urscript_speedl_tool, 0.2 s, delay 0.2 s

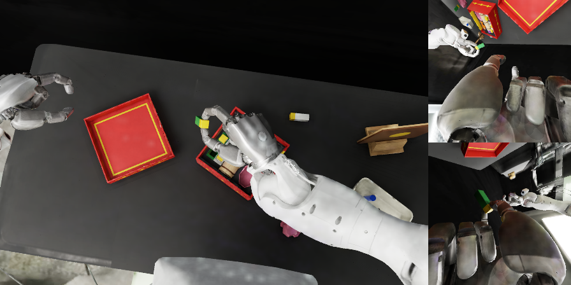R -21 787 193, -80 49 36, -18 37 -91, 15, tips -46 -83 193, -43 -106 194, -26 -77 96, -8 -80 90, 10 -87 79. L -307 759 236, 64 76 7, -11 0 99, 30, tips -48 76 194, -46 114 194, -25 79 99, -6 81 93, 14 87 84. Camera 1030, 0 98 19, 100 0 0

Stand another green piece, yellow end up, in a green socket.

speedl(in_tool([0.200, -0.047, 0.044, 0.15, 0.63, 0.88]), a=5) # right
rq_move(255) # right
set_thumb([0.000, 0.000, 0.000]) # right
set_index([0.000, 0.000, 0.000]) # right
set_middle([0.000, 0.000, 0.000]) # right
set_ring([0.000, 0.000, 0.000]) # right
set_little([0.000, 0.000, 0.000]) # right
speedl(in_tool([0.000, 0.000, 0.000, 0.00, 0.00, 0.00]), a=5) # left
rq_move(170) # left
set_thumb([0.000, 0.000, 0.000]) # left
set_index([0.000, 0.000, 0.000]) # left
set_middle([0.000, 0.000, 0.000]) # left
set_ring([0.000, 0.000, 0.000]) # left
set_little([0.000, 0.000, 0.000]) # left
